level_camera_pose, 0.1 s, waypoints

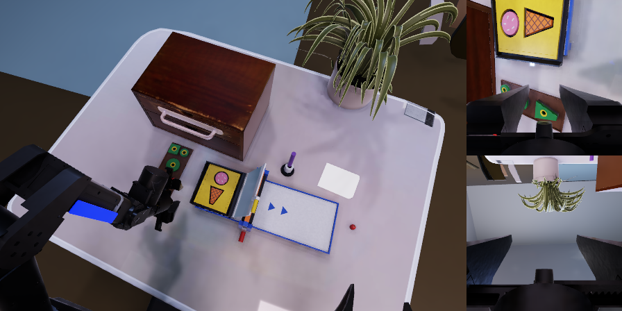R 236 495 -60, 29 18 94, -95 -4 30, 90. L -175 727 183, 29 87 40, -24 46 -85, 45. Camera 803, -2 92 39, 100 2 0
R559624235529518594405496530090 L456682296529587540476546415045

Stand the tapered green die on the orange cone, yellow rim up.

L446682303537593506467519408066
